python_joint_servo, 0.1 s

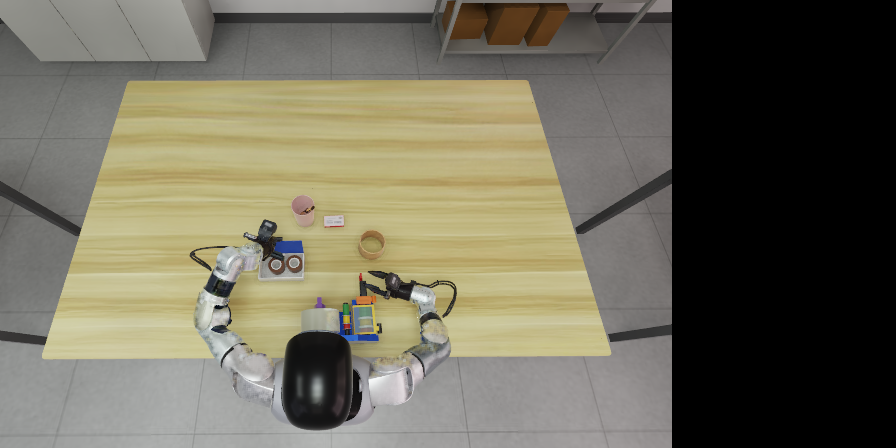R joints -32 -49 72 48 76 -46 64, 285 -129 68, 38 90 -20, -92 39 0, 35. L joints -59 54 -26 7 -90 76 25, 375 151 166, 59 -22 -78, 34 94 0, 1. Camera 14 -26 1101, 40 0 -92, 0 -100 0
right.servo_j([-0.563, -0.850, 1.254, 0.837, 1.320, -0.799, 1.109])
right.gripper.move(0.035)
left.servo_j([-1.035, 0.944, -0.459, 0.121, -1.566, 1.318, 0.434])
left.gripper.move(0.001)

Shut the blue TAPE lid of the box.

right.gripper.move(0.036)
left.servo_j([-1.089, 0.909, -0.492, 0.190, -1.521, 1.320, 0.408])
left.gripper.move(0.000)
